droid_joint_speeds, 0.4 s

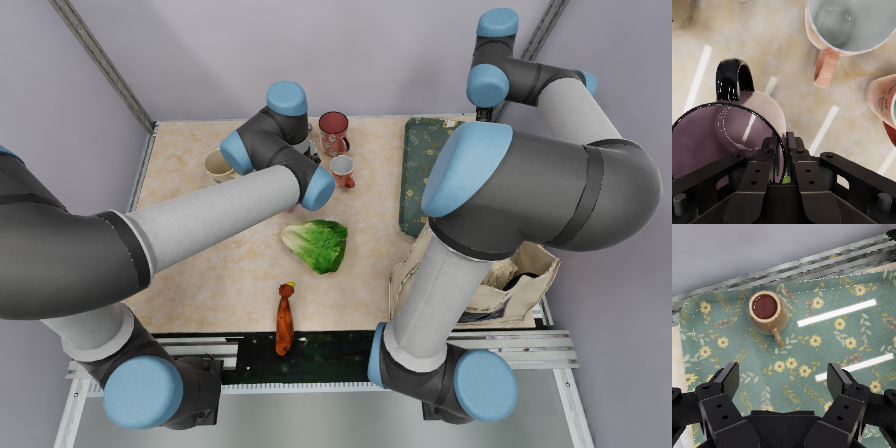R joints -199 -66 89 -113 -104 88, 626 -443 186, -7 -23 -97, -96 29 0, 74. L joints -221 -74 106 -120 -89 -67, 495 51 138, -1 3 -100, 43 -90 -3, 6. Camera -7 -45 909, 44 0 -90, -2 -100 -1

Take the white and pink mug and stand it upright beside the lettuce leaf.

[-0.06, 0.06, -0.01, -0.06, 0.00, -0.06, 0.13, 0.04, 0.04, 0.07, -0.12, 0.00, 0.04, 0.99]
